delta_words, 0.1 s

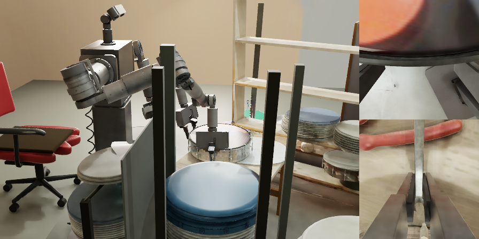R 156 827 1652, 1 97 -25, -98 6 20, 7. L 65 799 1955, 25 96 -10, -54 5 -84, 69. Camera 861, 0 34 94, 100 0 0

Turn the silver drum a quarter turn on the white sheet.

R left 52 away 23 cw 17 close 4 L right 17 up 1 away 25 cw 9 open 11
